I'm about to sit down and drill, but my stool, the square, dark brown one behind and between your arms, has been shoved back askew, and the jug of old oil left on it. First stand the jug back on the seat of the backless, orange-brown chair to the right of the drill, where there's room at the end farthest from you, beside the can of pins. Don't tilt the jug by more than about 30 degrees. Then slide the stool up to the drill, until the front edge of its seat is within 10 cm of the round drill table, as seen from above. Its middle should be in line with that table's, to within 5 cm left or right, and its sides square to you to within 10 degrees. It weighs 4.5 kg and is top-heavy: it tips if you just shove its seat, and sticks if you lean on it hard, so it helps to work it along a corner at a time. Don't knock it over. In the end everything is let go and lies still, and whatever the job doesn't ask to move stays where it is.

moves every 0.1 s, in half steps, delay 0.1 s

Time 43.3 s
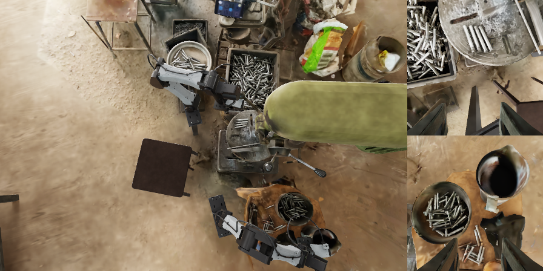C579 R633813173557581509516500401039 L532780338537592490474500403046

R391592533489486542495 L494494467498526493495
R382586544489482542500 L492498468496526492500
R373584552489478542500 L489502468498526493500
R382588541489482542500 L491502472497522495500
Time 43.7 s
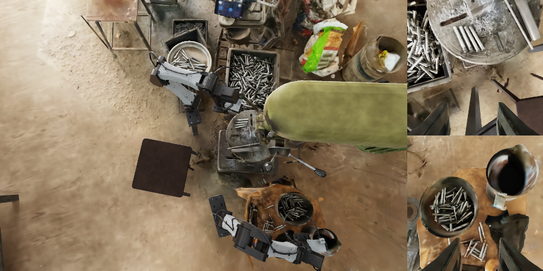C579 R628812180556582512522499402035 L530780334537592486465500406042

R397588525489484540500 L491504480498516499500
R388590531487482541500 L486510479500516500495
R389596526488486544500 L488510480500514500495
R381588540486480543500 L485512477500516500500
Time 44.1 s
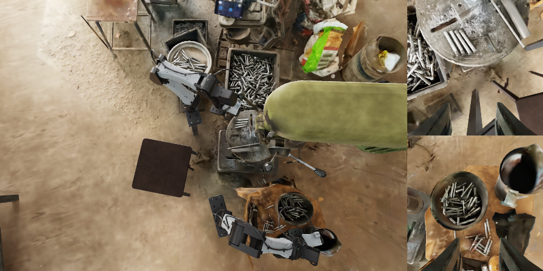C579 R623811186555582515529498404035 L529780331537591483458500409039

R374584548486478543500 L482514475500520500500
R380588537486482543500 L485512480500516500500
R397588520486486540500 L490510487500512500500
R389590524485484542494 L487510482500514500495
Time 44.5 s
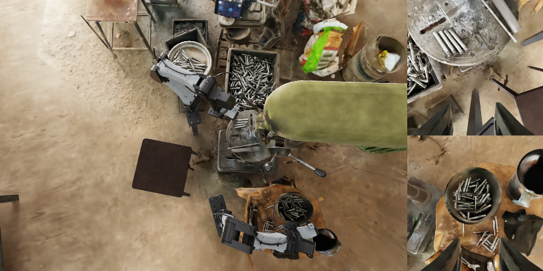C579 R618809194553583519538497407035 L527782328536591481451500413038

R390594519486486543494 L488510483500514500495
R382586531485482542500 L485512480500516500500
R377582538482478542500 L483514476500518500500
R382588528482480542500 L484512482500516500500
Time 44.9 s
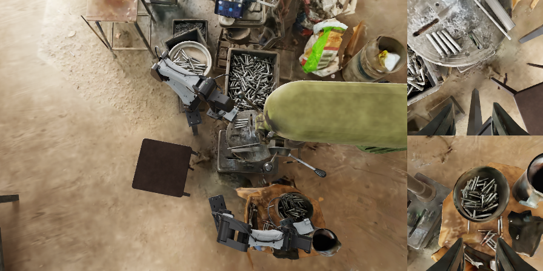C579 R612808200551583522544497410030 L525783326534592478446500416033

R398590508481486539500 L488510486500512500500
R392590513480484541500 L485510483500514500495
R374588532481478543500 L480514477502520501495
R386586521480482541500 L485512483500516503500
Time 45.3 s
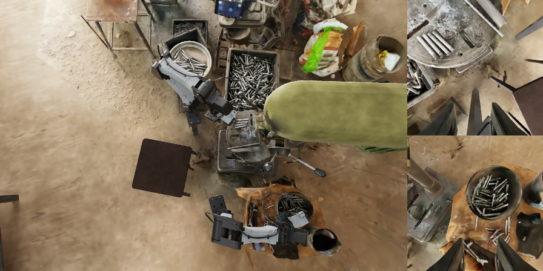C579 R607806208548584526552497414030 L523784323532592477441500420030

R388584518477482538500 L484512482500516503500
R394592507477486541500 L485512483500514500500
R384590517475482541495 L479516475502520501493
R380584522473480540495 L473518473502522501493
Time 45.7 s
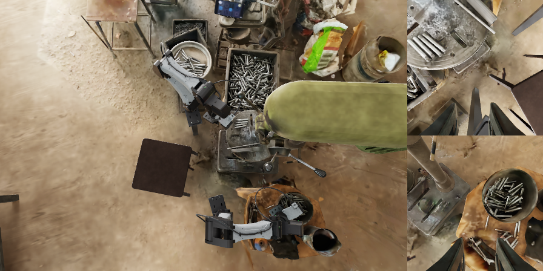C579 R600804216545584531560497420028 L521785320530592475435500424027

R372582525470478540500 L470520471500526503500
R391584505470486537500 L478518477500520503500
R393586499468488536500 L475516477500520503494
R389588504467486538500 L470516473502524501494
